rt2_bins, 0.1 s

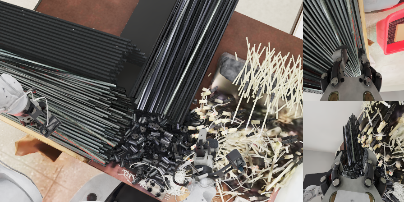R 428 -44 249, 87 36 -32, -5 -59 -81, 61. L 166 466 140, -3 -20 -98, -99 12 0, 30. Camera 224 31 1216, 20 14 -97, 56 -83 0

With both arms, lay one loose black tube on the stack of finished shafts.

0 127 130 127 131 129 127 146 126 132 127 129 128 130 189
